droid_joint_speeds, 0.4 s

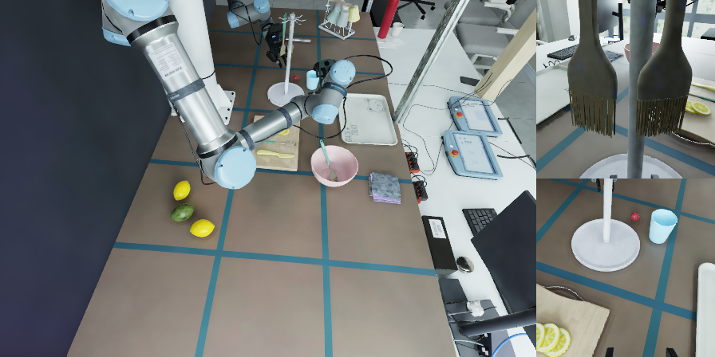R joints 57 -58 87 -50 150 -34, 553 -181 243, -9 57 -82, 96 26 9, 48. L joints -23 -102 -121 30 -275 159, 383 195 154, 44 -77 -47, -87 -50 1, 31. Camera 405 -1138 1005, -4 57 -82, 100 8 1

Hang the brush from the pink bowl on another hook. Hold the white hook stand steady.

[0.17, -0.02, -0.33, -0.28, 0.17, -0.73, 0.45, 0.00, 0.00, 0.00, 0.00, 0.00, 0.00, 0.64]
